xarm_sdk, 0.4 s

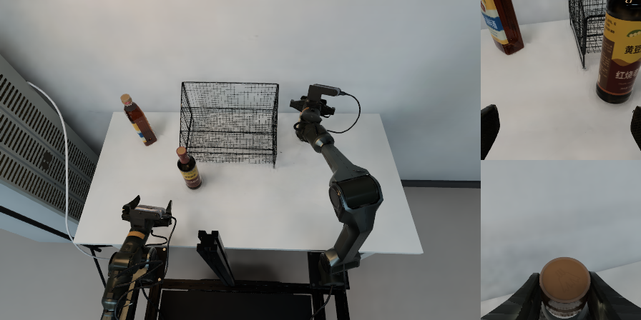R 524 -256 229, 86 -24 -46, -26 -97 2, 34. L 172 280 129, 92 -7 -40, -12 -99 -9, 100. Camera -139 -31 982, 48 3 -87, 2 -100 -2
right.set_servo_cartesian([524.4, -256.3, 228.5, 178.0, -62.5, -13.3])
right.set_gripper_position(287)
left.set_servo_cartesian([172.5, 279.5, 129.1, -167.6, -66.1, -18.2])
left.set_gripper_position(850)

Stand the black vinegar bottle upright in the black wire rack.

right.set_servo_cartesian([512.3, -248.7, 278.7, 179.9, -64.1, -12.1])
right.set_gripper_position(156)
